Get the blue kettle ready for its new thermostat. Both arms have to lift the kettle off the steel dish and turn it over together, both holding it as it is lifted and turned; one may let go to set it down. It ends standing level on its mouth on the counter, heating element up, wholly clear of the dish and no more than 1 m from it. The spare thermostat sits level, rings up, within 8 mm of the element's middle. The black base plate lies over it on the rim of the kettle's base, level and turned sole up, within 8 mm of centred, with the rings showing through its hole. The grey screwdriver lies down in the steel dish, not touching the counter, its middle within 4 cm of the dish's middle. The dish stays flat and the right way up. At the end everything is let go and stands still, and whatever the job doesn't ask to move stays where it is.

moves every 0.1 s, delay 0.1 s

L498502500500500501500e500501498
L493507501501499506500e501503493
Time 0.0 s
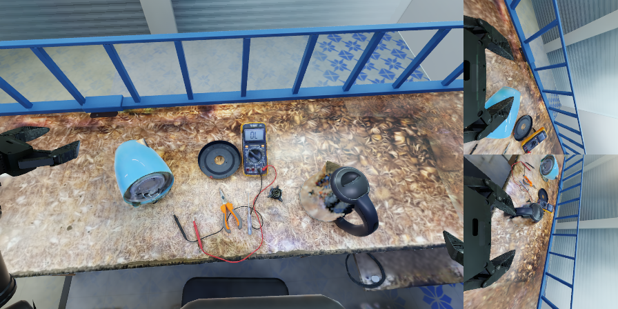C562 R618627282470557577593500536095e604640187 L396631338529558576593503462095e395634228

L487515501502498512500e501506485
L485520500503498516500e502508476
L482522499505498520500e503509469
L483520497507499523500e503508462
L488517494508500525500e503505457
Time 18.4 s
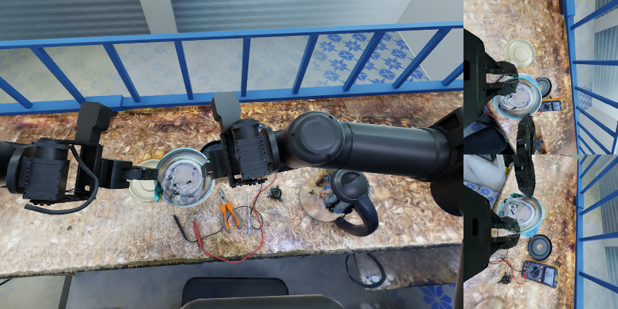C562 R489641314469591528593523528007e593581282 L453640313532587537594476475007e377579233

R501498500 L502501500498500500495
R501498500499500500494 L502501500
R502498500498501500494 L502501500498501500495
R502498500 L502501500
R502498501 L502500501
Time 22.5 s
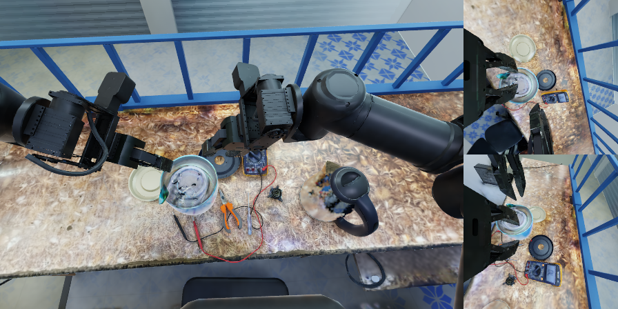C562 R493633324460590515591538516049e595582281 L462630313532593521591477466036e386567249

R514471538507508508518e510506495 L526462499511513502508
R512473536505508509509 L526462498511513501500
R513473537505508509500 L526462498511512501500
R513472537506508508500 L526462498511512502500e513473502
R514472535506507507500 L525463498510512502500e514473501
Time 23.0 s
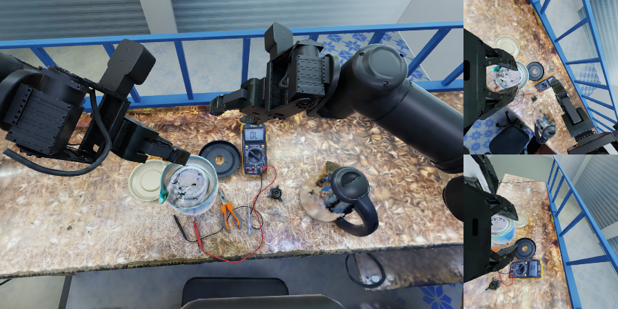C562 R499619343450581530586550509071e600583279 L475611313535588531582487444045e391557252

R513472534506507507500 L522464499510512502500
R510479526505506506500e501505499 L516473500508508501500
R507486517504504504500e500507500 L512482500505505500500
R503495508 L505492500502503500500
R501498503 L501496499
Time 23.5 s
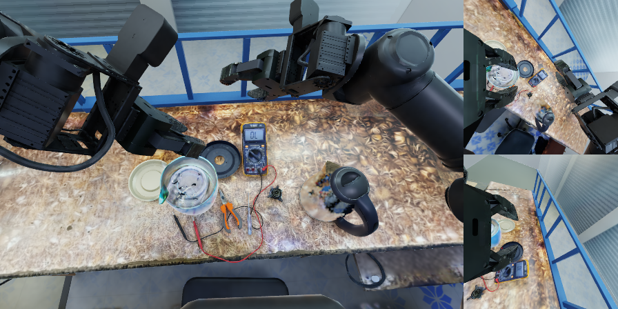C562 R503609355446573541581558505072e601584278 L484598313538585537573497431045e396549253

hold
hold
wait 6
L502504503500499501500e502500503
L505517511500499503500e506503510
L511534521500498504500e512509521
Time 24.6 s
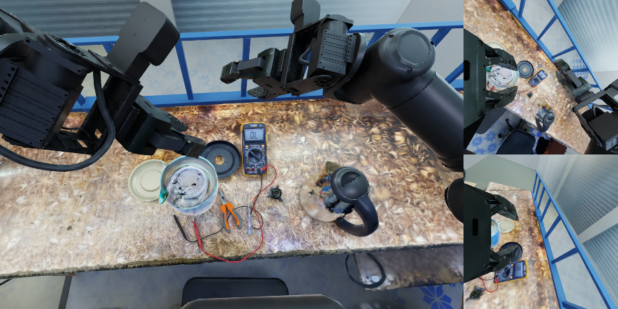C562 R503609356445573542581558505072e601584278 L484599314537585537572499431045e397550255

L518551526500497505500e518516531
L526566526500498506500e524524538
L535579520499501506500e529533542
L543586511499502504500e533543542
L550589501499502502500e535552539
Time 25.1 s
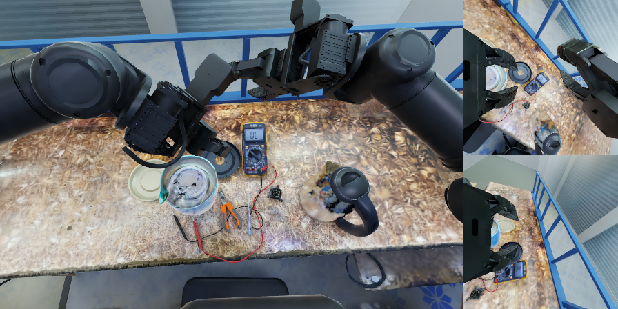C562 R503609356445573542581558505072e601584278 L496627328527587541574508433045e408560271

L556587487498503500500e537558533
L561581475498504497500e537561525
L562571467498503495500e534561516
L558559461497503494500e531558509
L551544461497502493500e526550503
